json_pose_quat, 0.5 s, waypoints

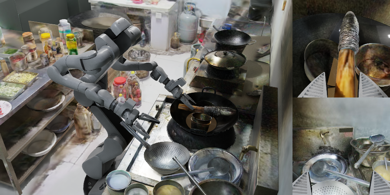R 355 -258 267, 94 0 -34, -1 -100 -2, 119. L 429 256 112, 81 2 -59, 14 -98 16, 64. Base. Camera 841 -1375 1310, -35 75 -56, 90 43 0
{"right": {"position": [0.355, -0.258, 0.267], "rotation": [0.005, -0.820, 0.010, -0.573], "gripper": 0.119}, "left": {"position": [0.429, 0.256, 0.112], "rotation": [0.041, 0.886, 0.102, 0.450], "gripper": 0.064}, "base": [0.000, 0.000, 0.000]}

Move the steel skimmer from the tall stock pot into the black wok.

{"left": {"position": [0.403, 0.269, 0.165], "rotation": [0.039, 0.886, 0.103, 0.450], "gripper": 0.065}, "base": [0.000, 0.000, -0.001]}
